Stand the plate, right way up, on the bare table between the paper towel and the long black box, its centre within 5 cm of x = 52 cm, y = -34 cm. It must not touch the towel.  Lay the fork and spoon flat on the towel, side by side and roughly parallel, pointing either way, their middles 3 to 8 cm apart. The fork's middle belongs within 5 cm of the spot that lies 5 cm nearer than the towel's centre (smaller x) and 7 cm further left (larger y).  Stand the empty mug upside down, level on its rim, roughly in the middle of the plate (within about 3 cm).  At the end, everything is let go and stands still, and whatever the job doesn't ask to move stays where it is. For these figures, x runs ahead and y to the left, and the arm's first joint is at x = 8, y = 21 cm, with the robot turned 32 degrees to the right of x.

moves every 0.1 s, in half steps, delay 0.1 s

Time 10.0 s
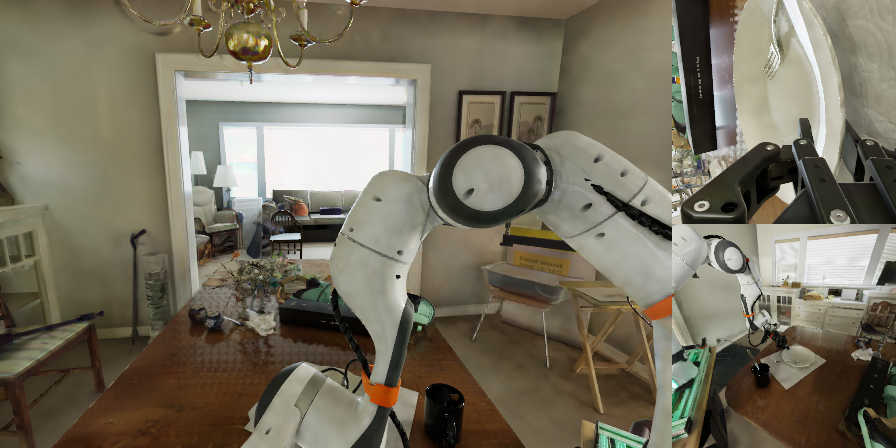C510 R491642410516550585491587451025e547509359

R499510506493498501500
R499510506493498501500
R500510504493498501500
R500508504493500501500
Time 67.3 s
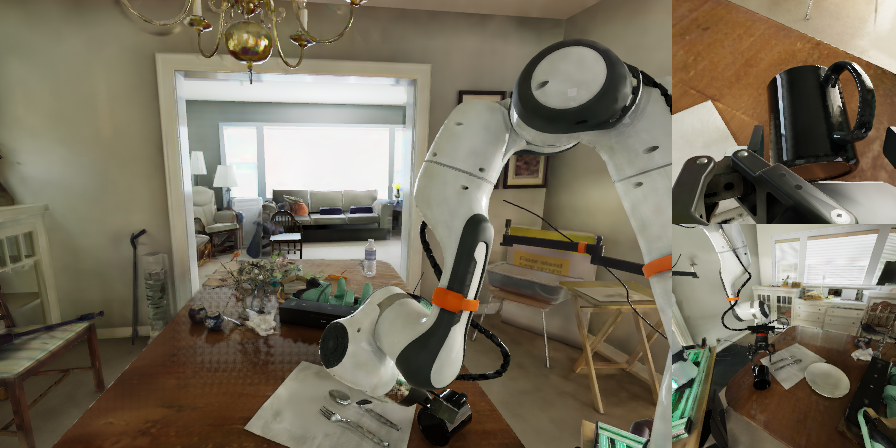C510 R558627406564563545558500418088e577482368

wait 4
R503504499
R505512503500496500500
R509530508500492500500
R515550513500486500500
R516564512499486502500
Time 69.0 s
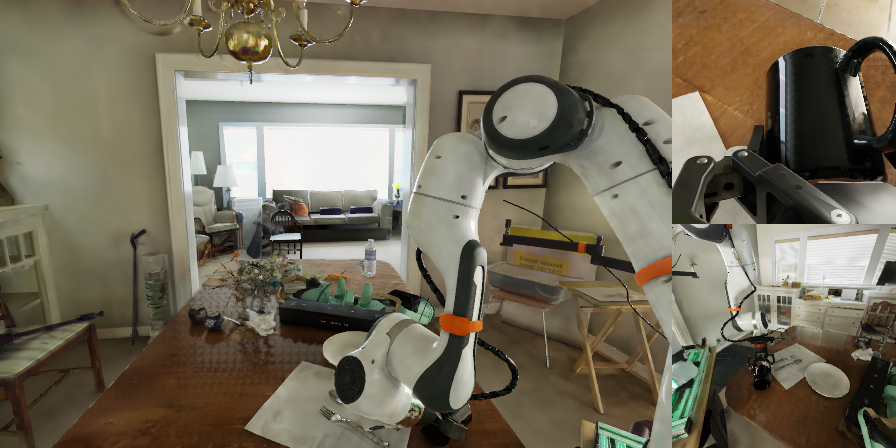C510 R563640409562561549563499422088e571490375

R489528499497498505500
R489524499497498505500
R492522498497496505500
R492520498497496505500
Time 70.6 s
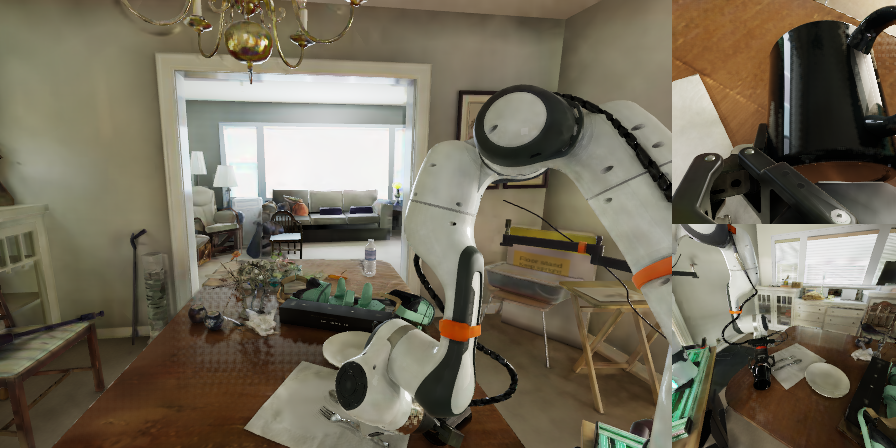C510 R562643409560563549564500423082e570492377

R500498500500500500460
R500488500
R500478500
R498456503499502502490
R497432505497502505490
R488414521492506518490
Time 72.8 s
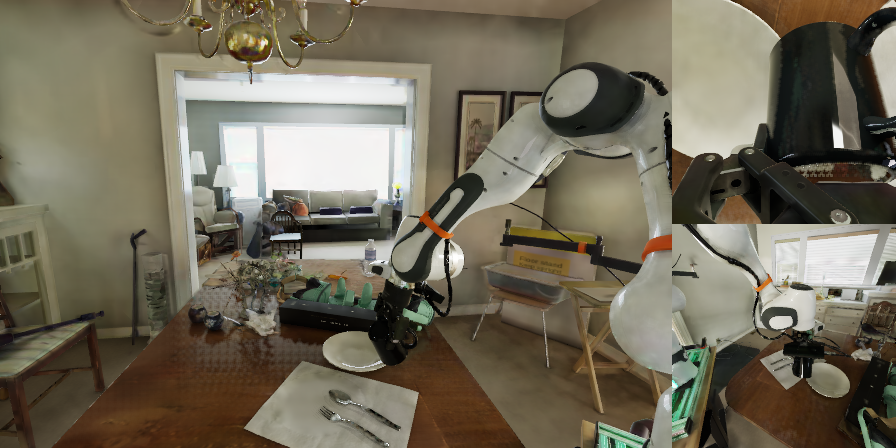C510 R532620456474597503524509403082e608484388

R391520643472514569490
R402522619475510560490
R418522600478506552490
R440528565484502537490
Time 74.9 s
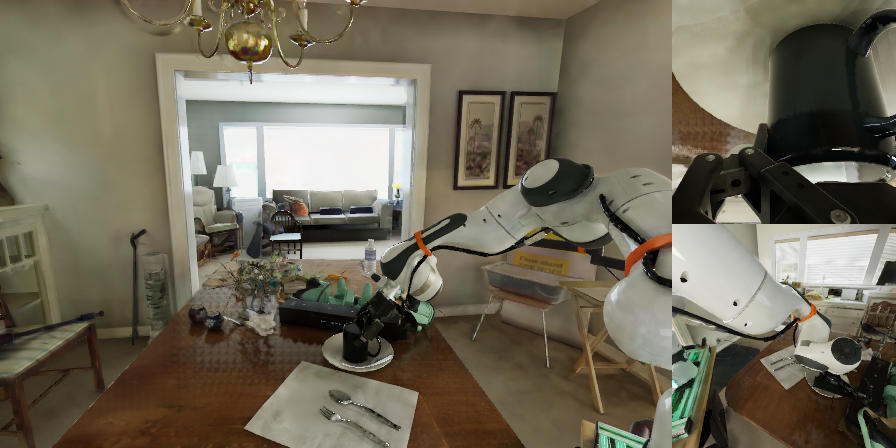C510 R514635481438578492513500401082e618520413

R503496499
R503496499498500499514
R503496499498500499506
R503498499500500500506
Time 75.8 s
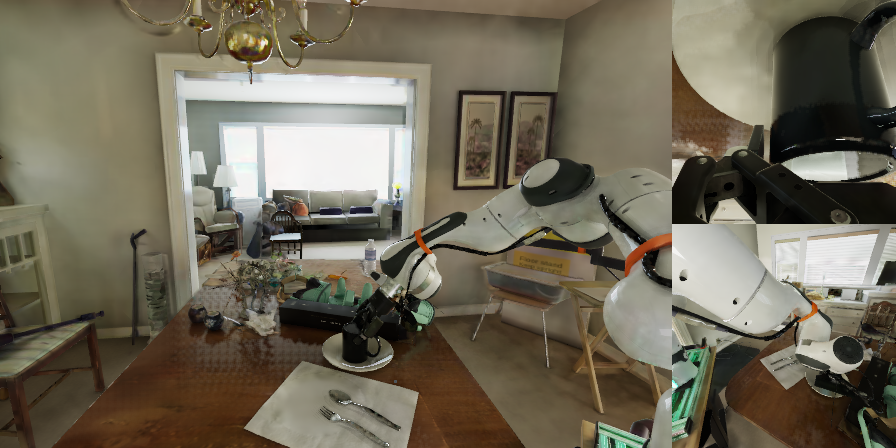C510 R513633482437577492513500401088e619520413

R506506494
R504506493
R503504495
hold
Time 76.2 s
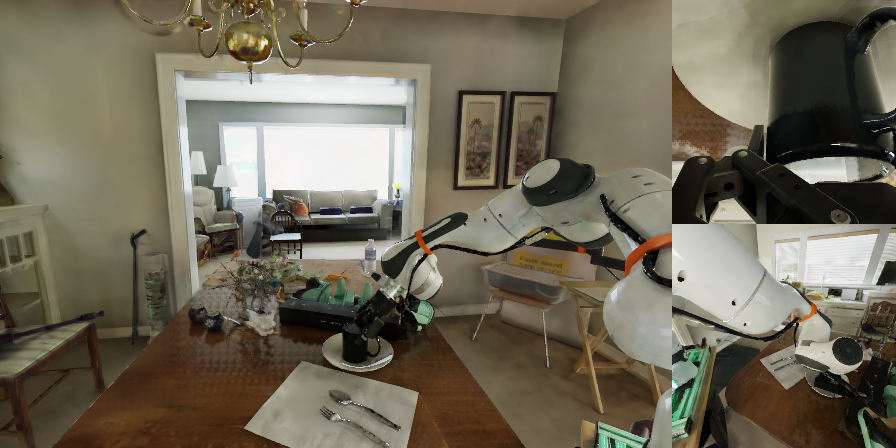C510 R514634481437577492513500401088e619520413

hold
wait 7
R505496503
R510492503
R523482504
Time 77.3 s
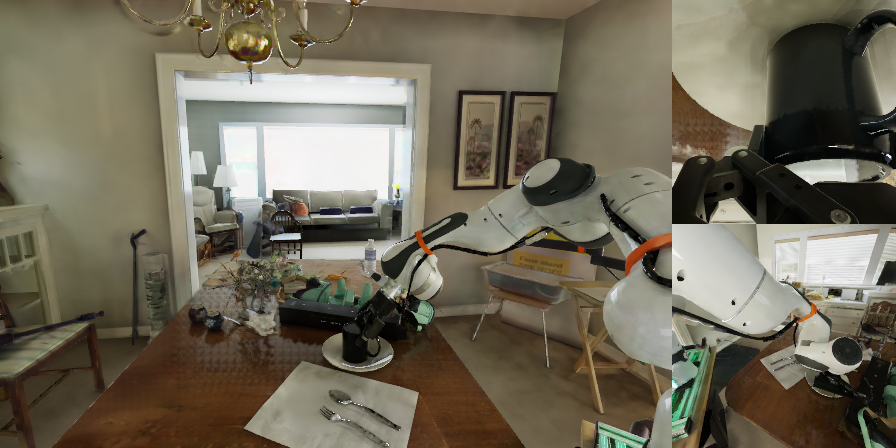C510 R514634481437578492513500401088e619519413

R533472503
R542460503
R546450501
R541422496499498490500
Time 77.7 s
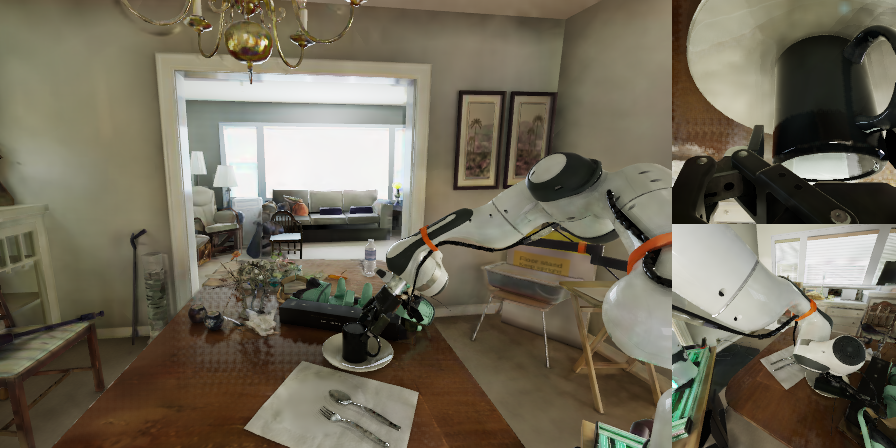C510 R520630483438578494512502401088e621515411

R535398490497498480500
R526374487498498471500
R522360485497500464500
R522372485497502464500
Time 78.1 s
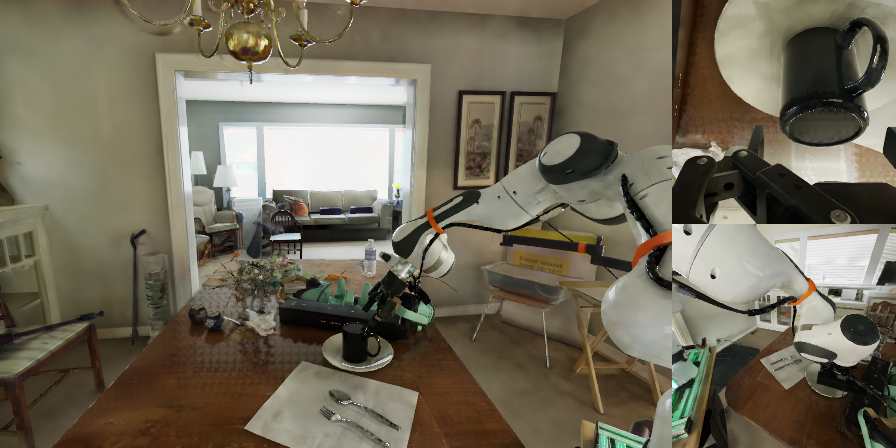C510 R524618484443582494513502401088e622506406

R523388488499502465500
R520422489500504472500
R517450491498504478500
R512478491496504486500
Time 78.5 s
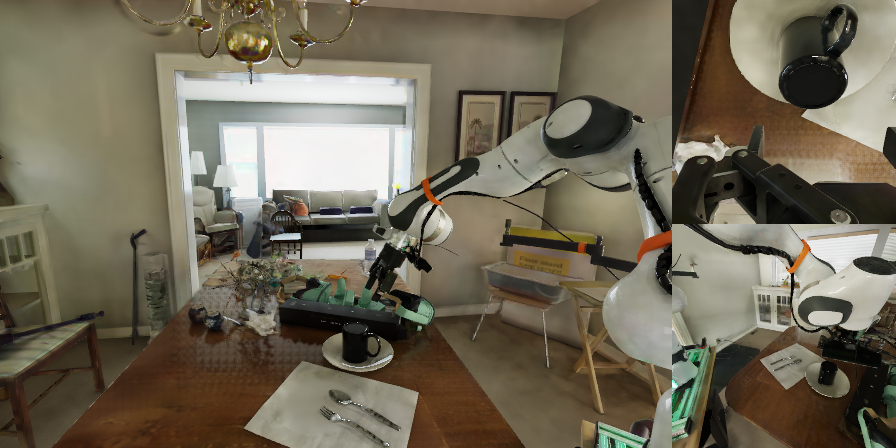C510 R527600484455589496514503401088e617493398

R507496492493504492500
R501502494494504494500
R498504495493504496500
R494502494495502497500
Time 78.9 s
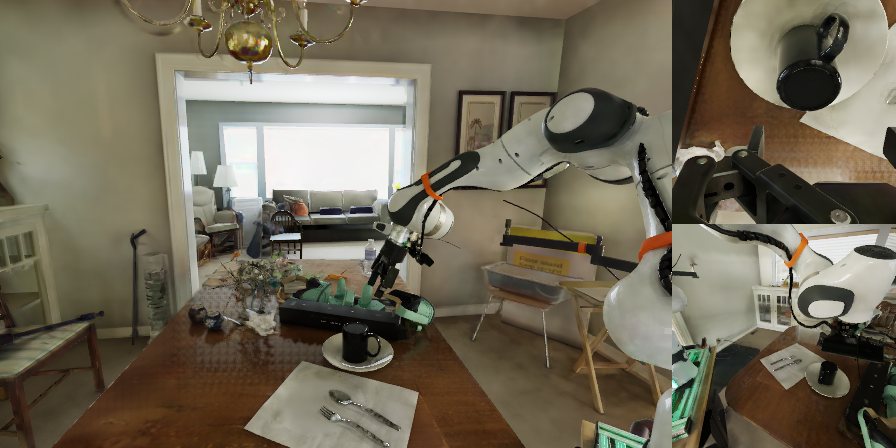C510 R529599484458591496514502401088e615490395

R491500495495502497500
R492498498
R493498501
R495496504
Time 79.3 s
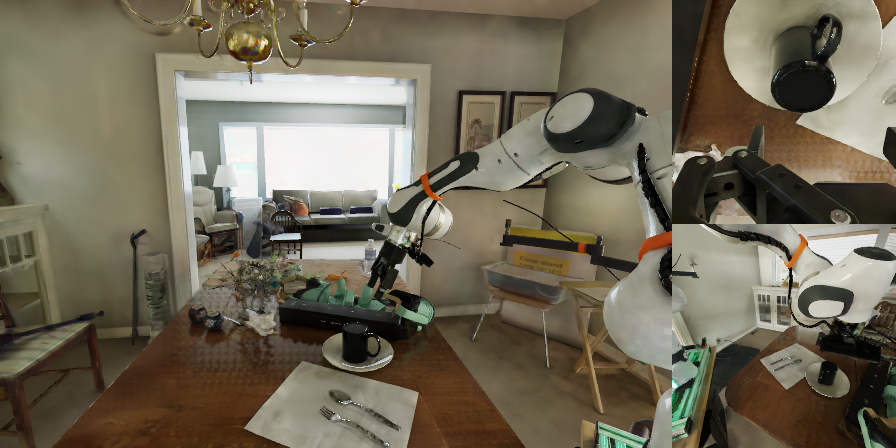C510 R528599482460591495513500401088e615490395

R498496508
R499498506
R500500504
hold
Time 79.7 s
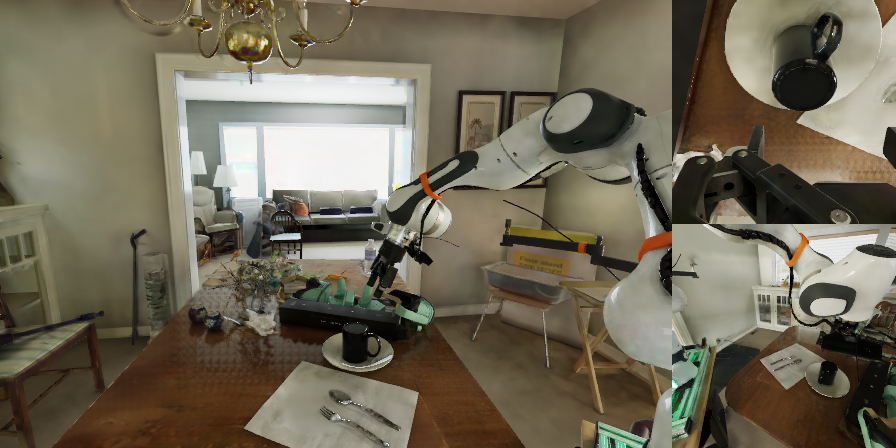C510 R528598483460591495513500401088e615490396

R497502501
R497502501
R497502501
R497502501
R497502501
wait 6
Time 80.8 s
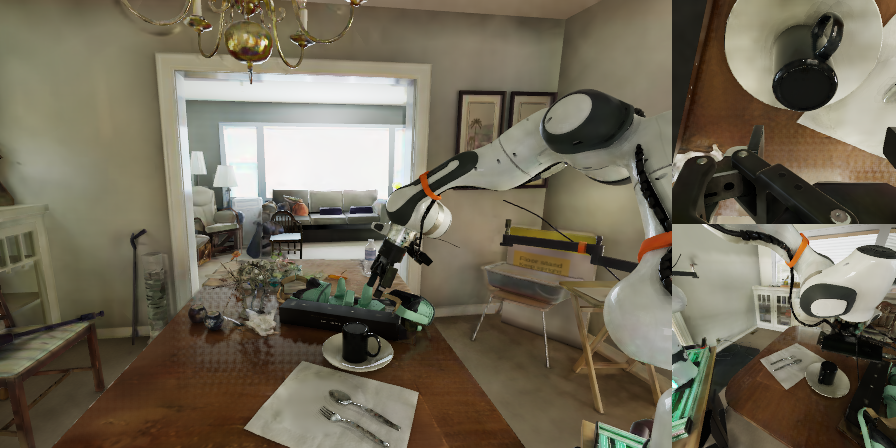C510 R528599483460591494513499401088e615490396

hold
hold
hold
hold
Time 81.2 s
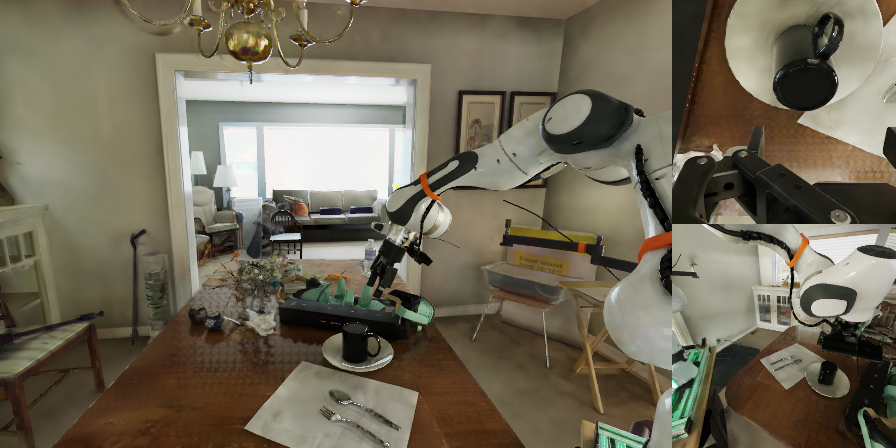C510 R528599483460591494513500401088e615491396

hold
hold
hold
hold
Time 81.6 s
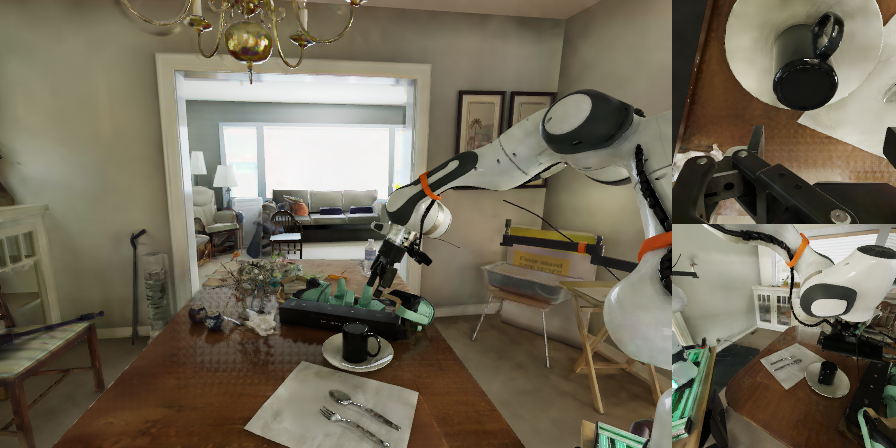C510 R528598483460591494513500401088e615491396

hold
hold
hold
hold
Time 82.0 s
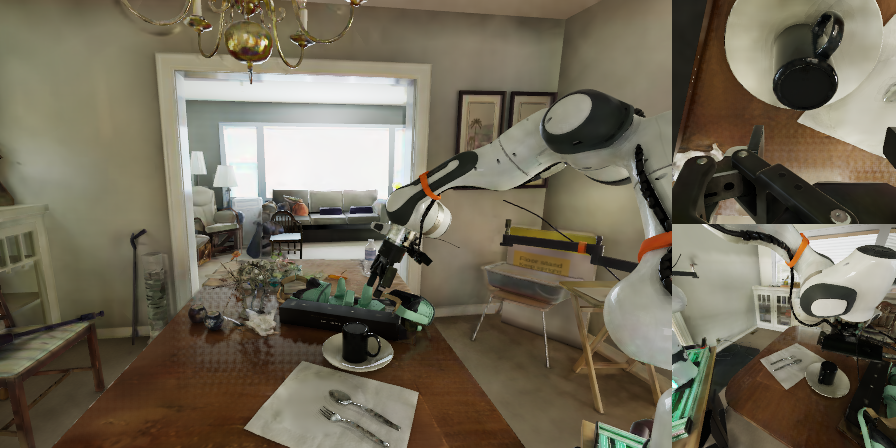C510 R528598483460591494513500401088e615491396

done
